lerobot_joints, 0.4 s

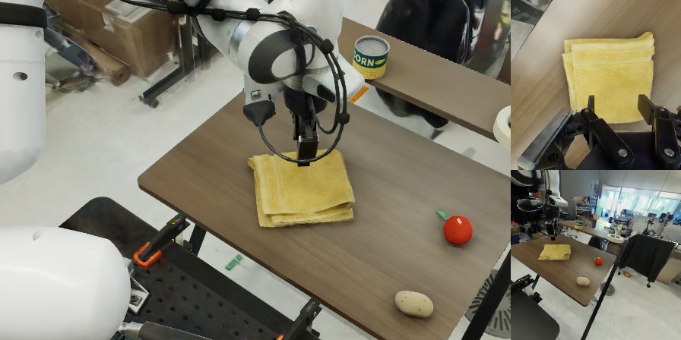R joints 38 38 -30 -115 33 146 32, 594 86 115, 2 2 -100, 71 70 3, 60. Camera -90 -388 943, 52 44 -73, 65 -76 0
{"j1.pos": 37.8, "j2.pos": 38.0, "j3.pos": -29.6, "j4.pos": -114.8, "j5.pos": 32.7, "j6.pos": 146.2, "j7.pos": 31.7, "grip.pos": 67}

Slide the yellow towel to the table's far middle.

{"j1.pos": 38.0, "j2.pos": 39.8, "j3.pos": -30.3, "j4.pos": -112.4, "j5.pos": 31.8, "j6.pos": 144.1, "j7.pos": 33.3, "grip.pos": 67}
